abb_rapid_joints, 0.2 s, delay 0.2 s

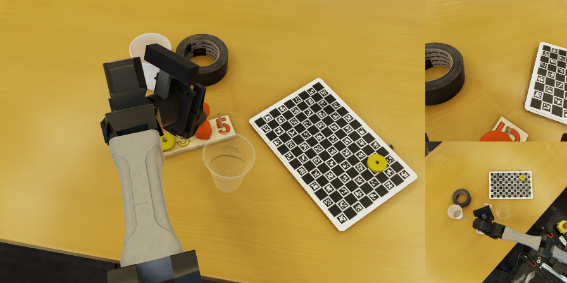R joints 17 136 125 -35 45 30, 586 71 95, 68 -53 -50, -57 -82 9, 33. Camera 142 6 755, 50 4 -86, 6 -100 -1
MoveAbsJ [17.1,135.7,125.3,-35.0,45.0,29.8], vmax, fine, tool0;
g_MoveTo 33.0;

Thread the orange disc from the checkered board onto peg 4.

MoveAbsJ [17.3,137.1,125.2,-34.6,45.1,29.9], vmax, fine, tool0;
g_MoveTo 0.0;
